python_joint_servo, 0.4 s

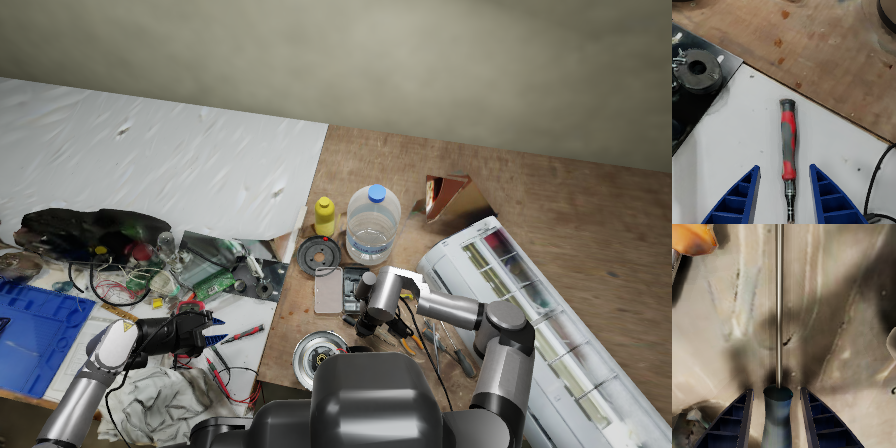R joints -61 -43 65 -101 -71 77 97, 318 -66 15, -8 13 -99, -86 49 13, 31. L joints 19 83 7 -101 -55 -60 -4, 297 336 121, 23 -63 -74, -94 -34 -1, 31. Camera 50 13 1150, 49 -1 -87, -3 -100 -1
right.servo_j([-1.070, -0.758, 1.136, -1.758, -1.237, 1.342, 1.698])
right.gripper.move(0.031)
left.servo_j([0.333, 1.454, 0.130, -1.755, -0.962, -1.054, -0.066])
left.gripper.move(0.031)

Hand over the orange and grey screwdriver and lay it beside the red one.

right.gripper.move(0.000)
left.servo_j([0.346, 1.454, 0.139, -1.763, -0.963, -1.045, -0.073])
left.gripper.move(0.042)
